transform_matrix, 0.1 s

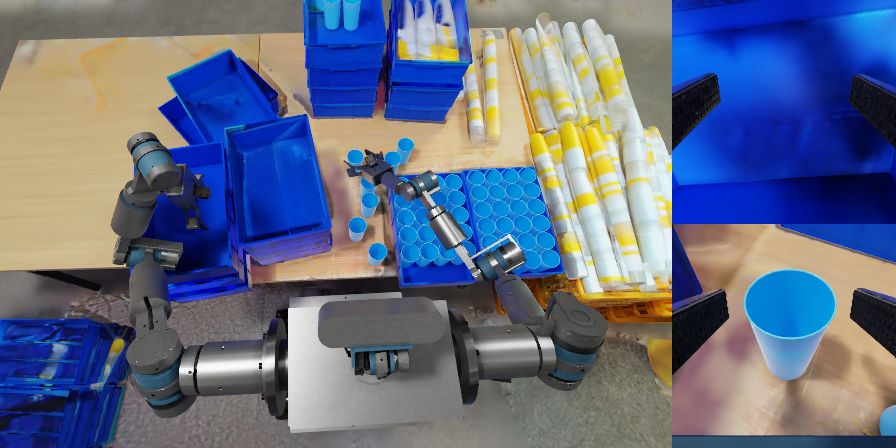R 721 -54 104, 73 37 -58, 45 -89 1, 86. L 419 410 333, 3 1 -100, -100 0 -3, 93. Camera 1 55 1271, 36 -2 -93, -5 -100 0
right matrix: 0.511 0.455 0.729 0.721 0.268 -0.891 0.368 -0.054 0.817 0.007 -0.577 0.104; gripper: 0.086
left matrix: 0.001 -1.000 0.029 0.419 -1.000 -0.001 0.007 0.410 -0.007 -0.029 -1.000 0.333; gripper: 0.093

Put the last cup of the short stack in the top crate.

right matrix: 0.512 0.454 0.729 0.724 0.260 -0.891 0.373 -0.051 0.819 -0.001 -0.574 0.098; gripper: 0.045
left matrix: 0.001 -1.000 0.028 0.419 -1.000 -0.001 0.007 0.409 -0.007 -0.028 -1.000 0.333
